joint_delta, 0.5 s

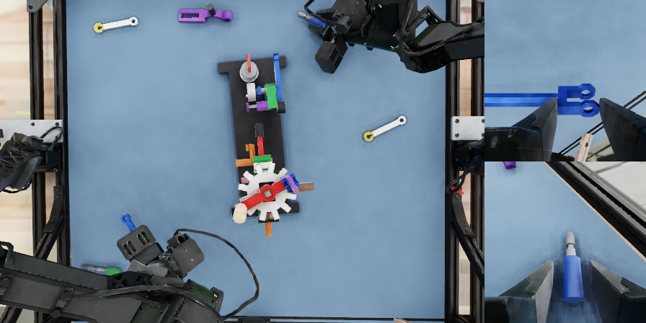R joints -48 112 38 36 -13 -10, 293 -143 14, 41 69 -59, 86 -51 1, 29. L joints -31 115 85 -67 20 -64, -234 192 77, -25 25 -94, -82 -57 7, 35. Camera 4 2 697, -2 3 -100, 0 -100 -3

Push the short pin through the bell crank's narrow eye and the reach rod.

R500507506503500500497 L500500500500500500465
